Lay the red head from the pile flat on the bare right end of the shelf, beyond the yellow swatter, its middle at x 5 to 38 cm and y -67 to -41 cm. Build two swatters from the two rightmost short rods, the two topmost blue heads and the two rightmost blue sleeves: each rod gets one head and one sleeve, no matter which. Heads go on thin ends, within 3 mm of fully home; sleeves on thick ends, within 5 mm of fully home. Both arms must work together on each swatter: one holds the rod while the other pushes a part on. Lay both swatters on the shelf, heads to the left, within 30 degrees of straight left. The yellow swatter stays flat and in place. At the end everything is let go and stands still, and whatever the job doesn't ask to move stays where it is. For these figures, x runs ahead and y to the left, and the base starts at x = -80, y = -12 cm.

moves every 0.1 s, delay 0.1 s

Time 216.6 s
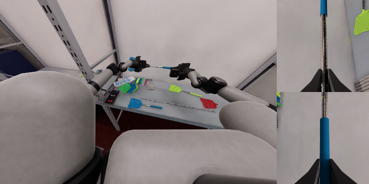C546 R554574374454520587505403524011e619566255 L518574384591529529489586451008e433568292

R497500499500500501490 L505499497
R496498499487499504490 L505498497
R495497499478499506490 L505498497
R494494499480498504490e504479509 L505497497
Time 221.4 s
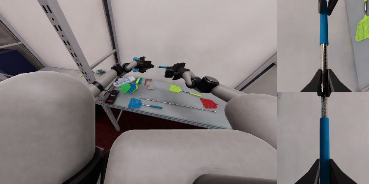C546 R547574375453518587504403522011e618563260 L525575382592528528489586451009e435569293

R498499501494500502490e502487504 L507498497
R498500501484500504490e504476507 L506499498
R500497501481501503490 L506499498
R500498501481501503490 L505498498
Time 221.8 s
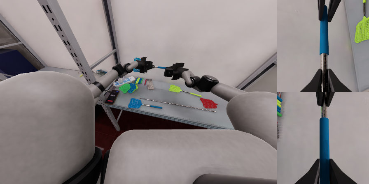C546 R546574375452525584508406533011e618561262 L527575381592528528489586451009e436569293

R500499501486501502490 L504498498
R501498502491501501490 L503498499
R502499501496501501490e501488503 L503499500
R502499501e501490502 L502499500
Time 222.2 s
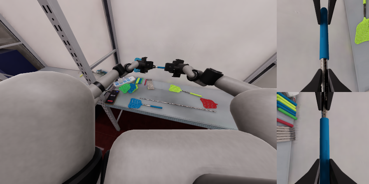C546 R545574375451538578511414549011e618557264 L528575381592528528489586451008e436569293

R502499501 L502499499
L502499499
L502499499
R502500501 L502499499
hold
L502499499
L502499499
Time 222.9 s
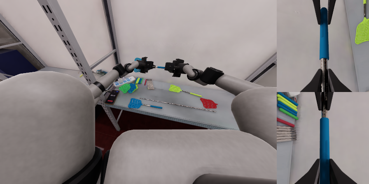C546 R545574375451539578511414550011e618555264 L528575381592528528489586451009e436569294

L502499499
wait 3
R500499501 L502499499
L502499499
R498499501500499500490 L503499499500502500493
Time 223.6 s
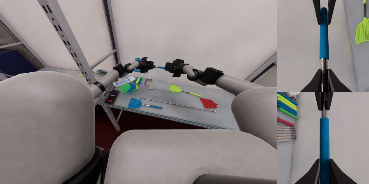C546 R546574375451539578511414550011e618555264 L528575381592528528489586451009e436570294

R497499501e500493503 L505499499
R496498500e500491503 L505498498
R496495500501498501490 L505496497
R496496499 L505495497
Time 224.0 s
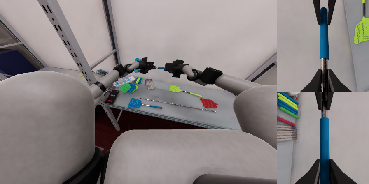C546 R546575376451539578511414550011e618553265 L528576381592528528488586450008e437570294

R496496499 L505496497
R495496498 L505496496
R495496498 L505496496
R496496499 L505496496
R495496499 L505496496
R495496498 L505496497
R496495498 L505495497
R496495499 L505496497
R495496498 L505496496
R495496498 L504496496
R495496498 L504496496
R495496498 L504496496
R495497498 L504496497
R496497498 L504496497
R497497499 L502497497
R499497499 L501498498
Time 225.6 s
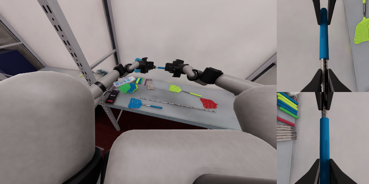C546 R546575376451539578511414550011e618553265 L529576382592528528489586450008e437570294

R500497499500499501514e501487501 L501498498
R500498499e501486501 L500498499
R502495498500500500511 L499498500
R508498498 L493498506
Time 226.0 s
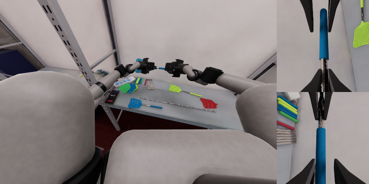C546 R545574375448537577512414550023e619549265 L531576380593528525487586451008e438570294

R513498491499502499506 L489501507
R517495487499502500506 L487503508
R530499485496504503500 L487511508498498501493
R541506485492507507500e498443480 L487518508496497501493
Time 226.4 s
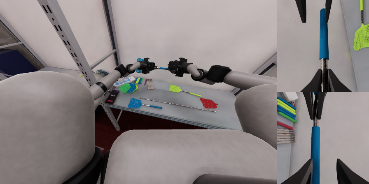C546 R548570371447535577515414549028e620539261 L531576379593527523487586451008e438571294

R555515489488511512500 L500524503490497503493
R565515495486514516500 L514527497485497504493
R570514499486515517500 L528527493481497505493
R568518497484515518500 L533526493479496506493
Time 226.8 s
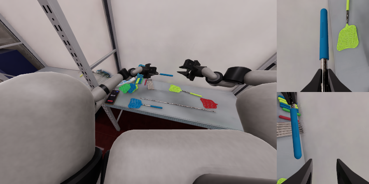C546 R567573367449535579540428557028e618522254 L536589376591536519483576437008e441572295

R567520496483515518500 L539525490479496506493
R564520494483515518500 L540523490479496506493
R561521493484518515500 L539522492479497506493
R558522493484519513500 L538523493479497506493
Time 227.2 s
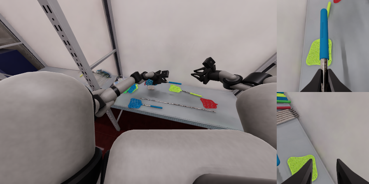C546 R593579366458538582570456556028e617517251 L554602368587549507478550416009e450575298

R556522492483520511500 L538526493478496506493
R558524490481522509500 L540525491478496506493
R556525489481522509500 L539525492480496505493
R555524490482522510500 L536526492481497505493
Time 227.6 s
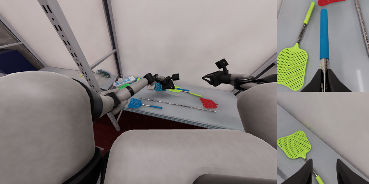C546 R616586364476550583590480538028e616516250 L572614362582557492477520405009e467576302

R549522491484520510500 L525529496485497504493
R539518493486517509500 L516531499490497503493
R526515494489511507500 L504531504495497501493
R517513495493507505500 L497530505497497500493
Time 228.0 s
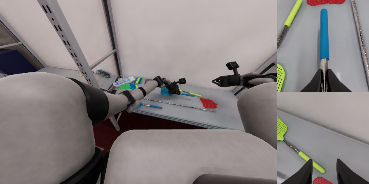C546 R635593361492564577599496514028e617517251 L583625358579558482477502403009e482575303

R507510496495503504500 L494524506498497500493
R502509495496501503500 L494518506
R499507496497500502500 L494510507
R499507496 L494506506
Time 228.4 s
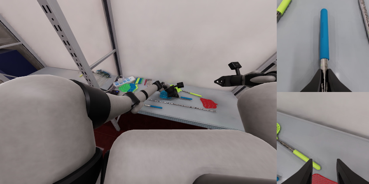C546 R638593361494566575600498509028e617519252 L583633358579558482478501403009e487576302

R499507496 L494504506499498501514
R500507495 L493504506
R500505496 L493503507499497500512
R500503498 L492503507
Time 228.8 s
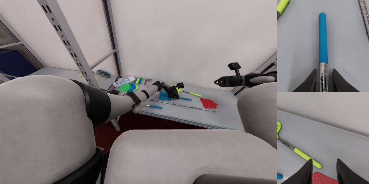C546 R638595360493567574600500509028e617519252 L584634358579558482477500403020e488576302

L492503507500497501508
L491504507499497501507
L492504505
L495502504
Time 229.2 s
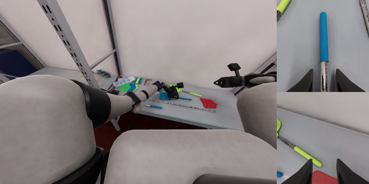C546 R638595360493568573600500509028e617519252 L583634359580558482478500402028e487576302

L497501502
hold
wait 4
L499496501
L498494501
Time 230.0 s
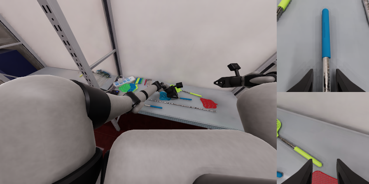C546 R638595360493568573600500509028e617519252 L582635359579558483479500402028e487576302

L495487500
L494480498
L487471498
L479466498
